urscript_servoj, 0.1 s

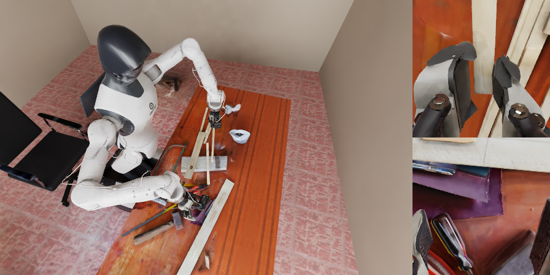R joints -13 -18 15 -104 -6 37 55, 503 -370 130, 53 -4 -85, -8 -100 0, 78. L joints -39 -54 65 -97 6 -28 -23, 418 247 70, 5 -19 -98, -97 -24 -1, 13. Camera 654 -681 1170, -19 59 -79, 95 30 0
servoj([-0.2226, -0.3176, 0.2664, -1.8087, -0.1098, 0.6409, 0.9528]) # right
rq_move(89) # right
servoj([-0.6793, -0.9452, 1.1415, -1.7016, 0.0973, -0.4859, -0.4055]) # left
rq_move(228) # left

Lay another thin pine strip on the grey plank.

rq_move(88) # right
servoj([-0.6236, -1.0781, 1.0363, -1.6967, -0.0748, -0.3626, -0.4840]) # left
rq_move(255) # left
